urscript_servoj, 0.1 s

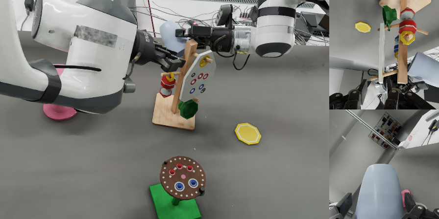R joints 41 27 -13 -107 117 122 -82, 582 3 297, 19 97 -15, 58 -24 -78, 85. L joints -27 -6 -22 -132 -109 162 -69, 417 35 353, 34 -80 -49, 89 44 -10, 34. Camera -116 197 787, 63 -19 -75, -13 -98 14
servoj([0.7226, 0.4766, -0.2291, -1.8623, 2.0501, 2.1292, -1.4397]) # right
rq_move(1) # right
servoj([-0.4678, -0.1108, -0.3774, -2.2988, -1.9095, 2.8355, -1.2082]) # left
rq_move(155) # left

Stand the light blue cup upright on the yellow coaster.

servoj([0.7316, 0.4990, -0.2276, -1.8357, 2.0788, 2.1473, -1.4362]) # right
rq_move(12) # right
servoj([-0.4678, -0.1108, -0.3774, -2.2988, -1.9094, 2.8355, -1.2071]) # left
rq_move(154) # left
